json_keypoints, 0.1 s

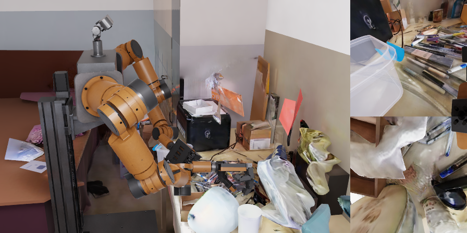R 547 -286 70, 7 -23 -97, -80 57 -19, 35, tips -96 -77 145, -94 -112 148, -70 -129 147, -37 -90 43, -19 -109 34. L 377 -21 32, 58 31 -75, 72 -63 29, 15, tips -96 83 139, -81 94 141, -56 109 137, -37 90 42, -18 109 36. Camera 32 -1706 984, 13 93 -34, 99 -14 0
{"right": {"points": [539.2, -258.8, 187.0, 569.3, -302.1, 75.7, 525.2, -270.3, 65.1], "thumb": [-96.2, -77.5, 145.3], "index": [-94.1, -112.1, 148.5], "middle": [-69.6, -128.8, 146.9], "ring": [-37.1, -90.3, 43.1], "little": [-19.0, -109.0, 34.4]}, "left": {"points": [307.9, -58.1, 122.3, 389.8, -31.5, 36.9, 364.5, -9.6, 26.7], "thumb": [-95.8, 83.1, 139.2], "index": [-80.6, 93.6, 140.6], "middle": [-56.4, 108.5, 137.2], "ring": [-36.9, 90.4, 42.5], "little": [-18.0, 109.0, 35.8]}}

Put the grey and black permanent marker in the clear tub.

{"right": {"points": [539.2, -258.8, 187.0, 568.9, -301.8, 75.6, 525.6, -270.4, 65.2], "thumb": [-96.1, -77.7, 145.1], "index": [-93.9, -111.8, 148.3], "middle": [-70.2, -129.3, 146.2], "ring": [-37.2, -90.3, 43.0], "little": [-19.2, -109.2, 33.8]}, "left": {"points": [307.7, -58.1, 115.1, 389.4, -31.3, 29.7, 364.7, -9.8, 19.7], "thumb": [-95.3, 83.3, 139.0], "middle": [-56.5, 108.5, 136.8], "ring": [-37.2, 90.7, 42.3], "little": [-18.2, 109.2, 35.6]}}
